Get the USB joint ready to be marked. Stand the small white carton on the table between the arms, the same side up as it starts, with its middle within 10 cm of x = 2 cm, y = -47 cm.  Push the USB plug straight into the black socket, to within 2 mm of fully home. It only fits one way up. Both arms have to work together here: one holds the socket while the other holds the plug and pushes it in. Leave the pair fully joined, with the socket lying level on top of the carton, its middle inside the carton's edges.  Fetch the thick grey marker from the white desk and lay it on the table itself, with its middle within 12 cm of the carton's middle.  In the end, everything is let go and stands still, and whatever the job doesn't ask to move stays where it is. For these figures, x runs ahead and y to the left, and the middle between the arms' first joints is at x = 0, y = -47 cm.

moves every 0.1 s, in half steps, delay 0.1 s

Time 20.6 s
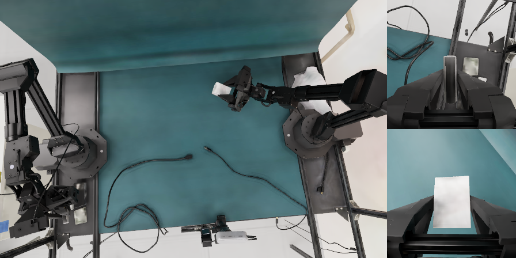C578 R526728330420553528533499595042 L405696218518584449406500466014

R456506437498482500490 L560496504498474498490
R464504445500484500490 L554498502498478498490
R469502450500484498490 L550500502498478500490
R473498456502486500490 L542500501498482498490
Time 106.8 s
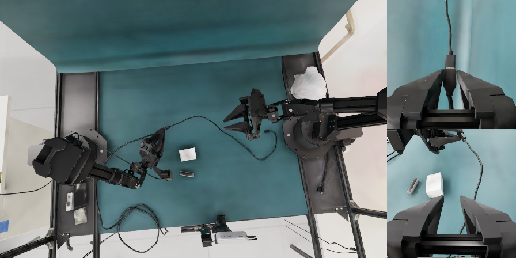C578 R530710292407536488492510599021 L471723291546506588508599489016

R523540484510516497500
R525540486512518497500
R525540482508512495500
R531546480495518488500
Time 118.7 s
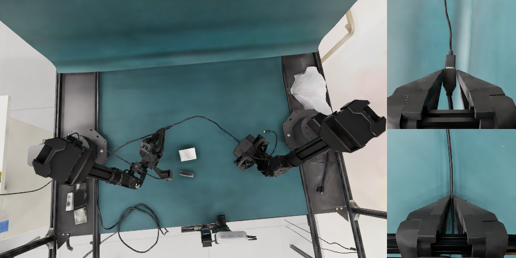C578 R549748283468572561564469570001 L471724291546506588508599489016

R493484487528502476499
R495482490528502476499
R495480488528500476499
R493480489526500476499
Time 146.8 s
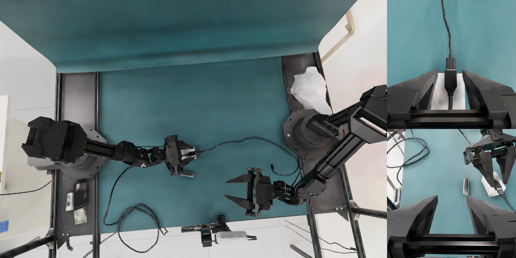C578 R529706236408538507507499600038 L500737271581556518522501402032

L445452488501502486505
L447464484501502486500
L447470478503504488506
L449476480503506490506
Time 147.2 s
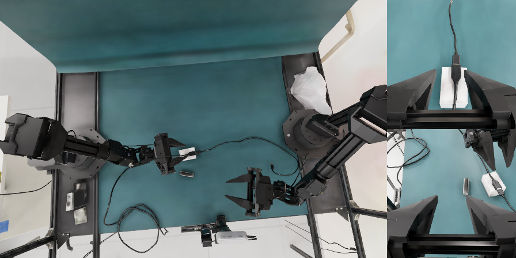C578 R529706236408538507507499600038 L490730272584550520523499403039

L453478483503504490500
L461482485501504490500
L469488482501504492500
L479494486502504496500
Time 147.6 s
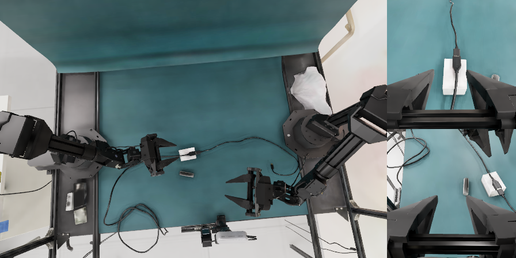C578 R529706236408538507507499600038 L483727271587545520523498403042

L483496485502504496500
L485496487
L485496487
L485498487502504498500
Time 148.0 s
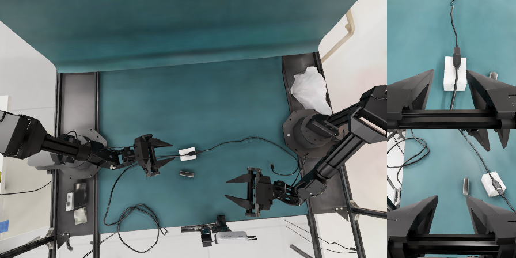C578 R529706236408538507507499600038 L480725270588543520523498403042

L485498487502506498500
L485498485502506496500
L491500485
L497502486
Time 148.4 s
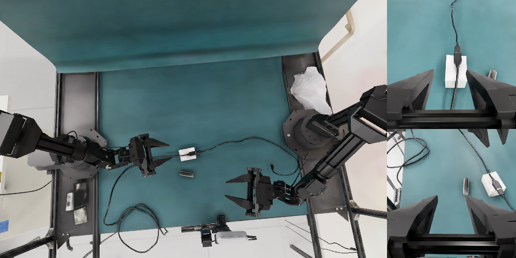C578 R529706236408538507507499600038 L477724270589540520523498403042

L501502488
L501504486
L501504488
L501504488
L501504488
L501504488
L501506488
L501504488
L501506488
L501506488
L501506488
L501506488
L501506488
L501504490
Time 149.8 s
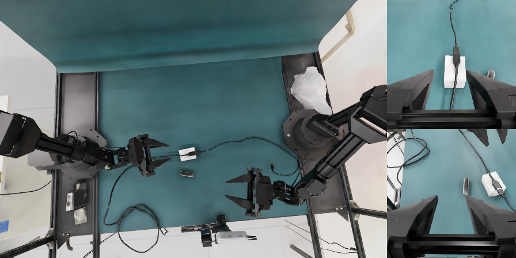C578 R529706236408538507507499600038 L477724270590540520522498403042

L501504492
L501506492
L501506492
L501504492
L501504492
L501504492
L501504492
L501504492
L501504492
L500504494
L500504498
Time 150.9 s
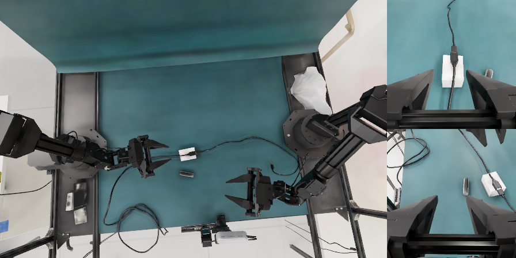C578 R529706236408538507507499600038 L477724269590540519521498402042

hold
hold
hold
hold
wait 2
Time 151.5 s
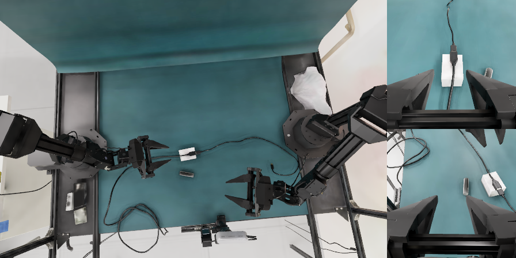C578 R529706236408538507507499600038 L477725269590540518521498402042

hold
hold
hold
hold
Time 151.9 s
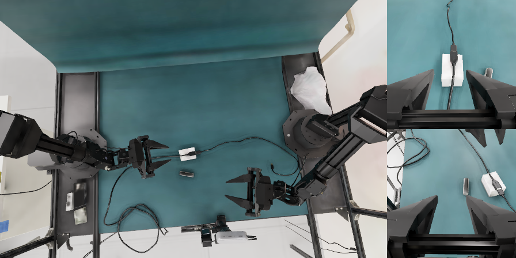C578 R529706236408538507507499600038 L477725269590540518521499402042

hold
hold
hold
hold
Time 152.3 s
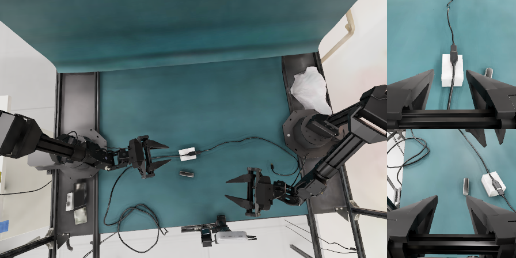C578 R529706236408538507507499600038 L477725269590540518521499402042

done
